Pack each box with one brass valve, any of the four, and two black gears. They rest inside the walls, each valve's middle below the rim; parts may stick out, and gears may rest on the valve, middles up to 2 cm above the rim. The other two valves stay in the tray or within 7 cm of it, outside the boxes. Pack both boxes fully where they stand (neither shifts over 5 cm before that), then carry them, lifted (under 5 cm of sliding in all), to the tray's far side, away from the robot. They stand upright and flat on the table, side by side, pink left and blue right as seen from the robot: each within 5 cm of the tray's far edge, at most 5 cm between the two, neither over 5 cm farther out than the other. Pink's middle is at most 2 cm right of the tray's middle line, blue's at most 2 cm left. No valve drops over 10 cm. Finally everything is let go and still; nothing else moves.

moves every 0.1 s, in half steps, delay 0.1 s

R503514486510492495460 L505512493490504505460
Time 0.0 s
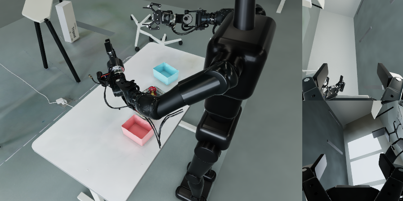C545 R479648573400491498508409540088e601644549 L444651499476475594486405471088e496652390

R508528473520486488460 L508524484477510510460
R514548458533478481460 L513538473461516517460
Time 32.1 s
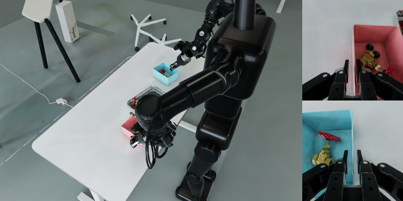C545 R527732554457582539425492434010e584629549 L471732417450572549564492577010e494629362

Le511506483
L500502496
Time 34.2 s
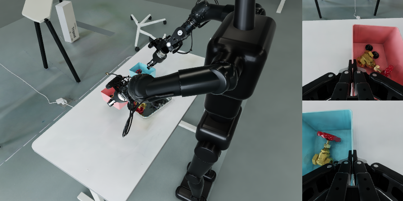C545 R486726548451582529440493420003e562628534 L440718470449572547562493578003e488631394

R436500466499490502498 L499512613
R454508476499494502498 L502526578
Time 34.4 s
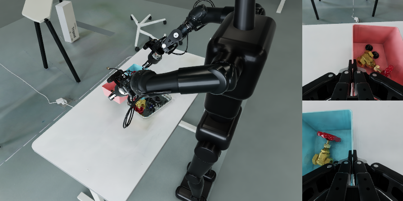C545 R479726544450582527444493418003e558630529 L439719482449572548563493578003e490635404

R470516484 L503540546
R484524492500498500498 L503556514
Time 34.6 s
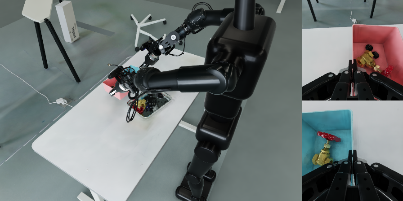C545 R474728542449582526445493417003e556634525 L439722491449571548563492577003e494640412

R490526494 L502558501
R496524499 L503552493
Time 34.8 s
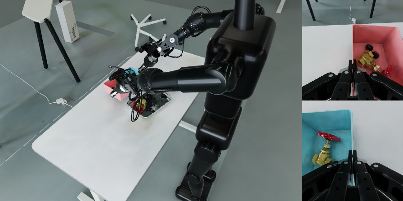C545 R473730542449582526446493416003e556637522 L439727492449571549563492577003e497644416

R498522499 L503542493
R497512501 L503526493
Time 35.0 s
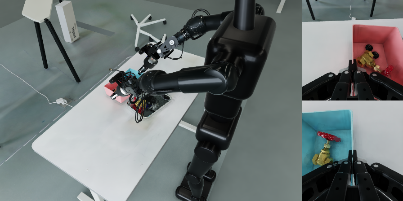C545 R473732541449582526446493416003e556639521 L439730492449571549563492577003e499646417

R500504500 L504514491
R503504497 L501508492
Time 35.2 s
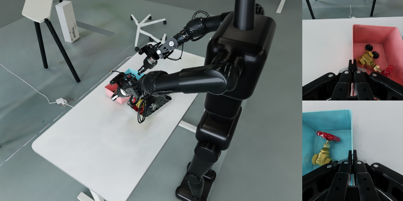C545 R473732542448581526446493416003e556640520 L440731492449571549563492577003e500648418

R503504497 L499506491
R503504497 L499506491
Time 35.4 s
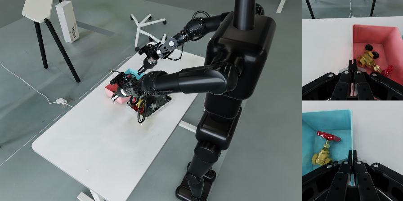C545 R473732542448581526446493416003e556641520 L440731492449571549563492577003e500648418

R503504497 L499506491
R503504497 L500506494
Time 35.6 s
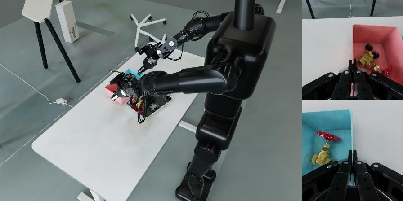C545 R473732542448581526446493416003e556641520 L439732491449571549563492577003e500648418

R503504497 L500504496
R503504497 L500504496
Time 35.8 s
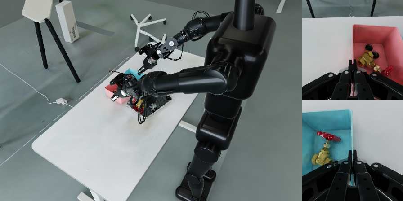C545 R473732542448581526446493416003e556641520 L439732491449571548563492578003e500648418

R503504497
R503504497
R503504497
R503504497500500500516 L501502498500498500516
R503502497500500500516 L501500498500498500516
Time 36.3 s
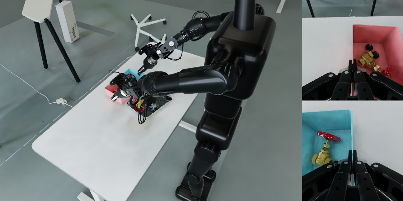C545 R473733542448582526446493416004e556641520 L439732491449571548562492578004e500648418

R503500499500500500512 L502500501501500498512
R495490509 L500496504
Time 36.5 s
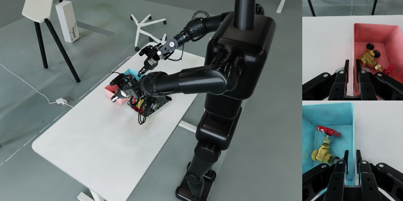C545 R474734540449582525446493416016e556641520 L440732490449572548562492578016e500648417

R502466501 L507470494
R512444496 L515446489
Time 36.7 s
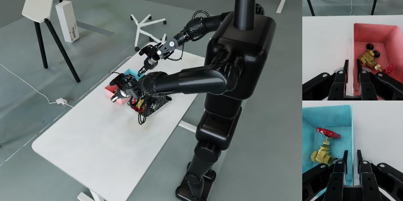C545 R474732541449582526446493416017e556637522 L441731490450572548562492578017e498646415

R516418493499500502523 L516420481502500501523
R518406492499500502523 L519412478502500501523
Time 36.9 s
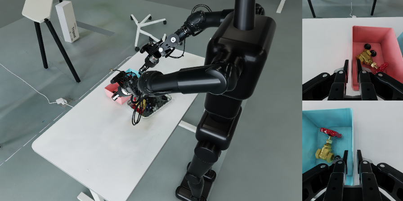C545 R477725540450582526446493416025e557630527 L443724488449572547562492578025e493640410

R514418492499500502515e518432541 L517424483502500501515
R508438495e515450527 L511442487
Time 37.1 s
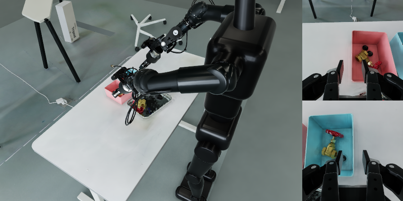C545 R478719539450582526446493416038e558624530 L444718486449572548562492578038e490636406

R503468497 L507470494
R497484501 L500486500
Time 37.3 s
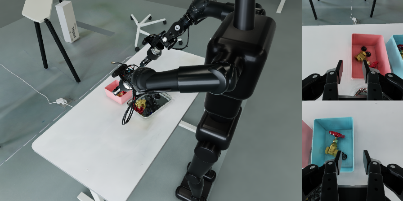C545 R479714538449582526446493416039e559621533 L445714485449572548562492578039e489632403

R499494502 L499496502
R499496502
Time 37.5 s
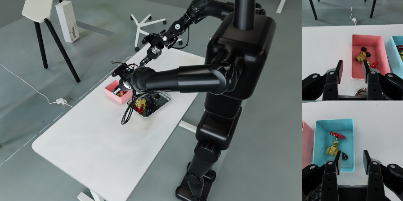C545 R479713538449582526446493416040e559620533 L445713485449572548562491578039e489631403

hold
hold
